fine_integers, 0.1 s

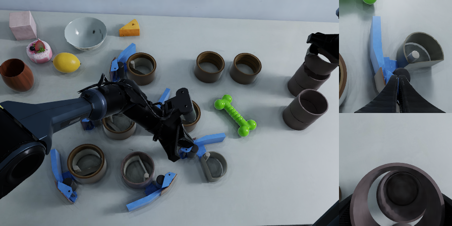R 479 -476 156, 39 -11 -91, -33 -94 -3, 82. L 260 -101 67, -16 -71 -69, -95 -8 30, 2. Camera 8 5 704, 46 -8 -88, -2 -100 9
47897,-47612,15592,29881,-5204,6412,8152,25964,-10051,6731,18480,-14917,4550,164

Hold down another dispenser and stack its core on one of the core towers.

47795,-48396,16193,29696,-5528,6275,7108,25671,-9862,5735,18693,-14965,4293,150
